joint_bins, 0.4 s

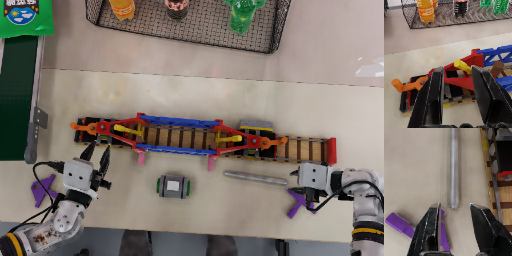R joints -21 -76 28 29 31 -22 81, 234 -264 45, 7 60 -79, 99 -12 0, 28. L joints -33 99 -75 -45 -67 -27 40, 282 171 138, 94 -21 -27, -23 -97 -6, 26. Camera 139 -29 850, 26 1 -97, 3 -100 0

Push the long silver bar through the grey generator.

128 141 134 129 116 127 114 86 128 128 128 128 128 128 128 82
